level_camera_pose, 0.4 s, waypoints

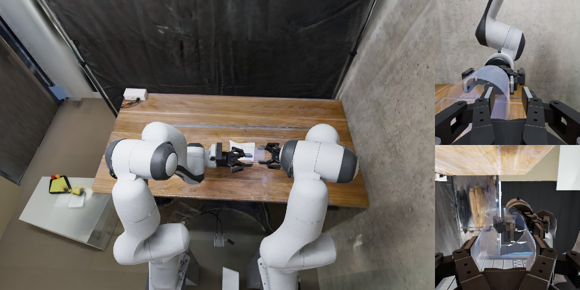R 199 1039 599, -100 0 7, -7 0 -100, 66. L 140 1036 569, 100 0 -4, -4 0 -100, 37. Camera 1246, -1 85 53, 100 1 0
R550760400400500507493500400066 L535759392600500496496500400037

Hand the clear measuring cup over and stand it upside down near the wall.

R551759400400500508492500400026 L535759392600499496496500400036
